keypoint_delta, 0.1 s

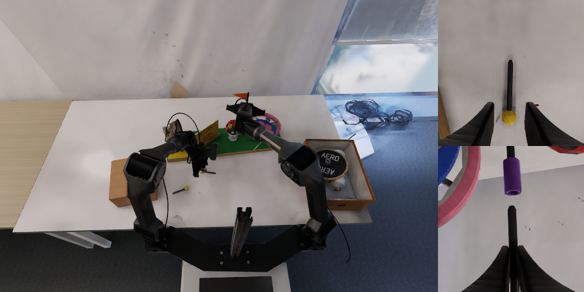R 114 756 714, 17 49 85, -98 -1 20, 7. L -76 906 484, 27 96 -3, -12 0 -99, 28. Camera 966, -1 84 55, 100 1 0

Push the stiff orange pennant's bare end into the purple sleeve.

R499504499493500501506501498 L500500500501500504499500496
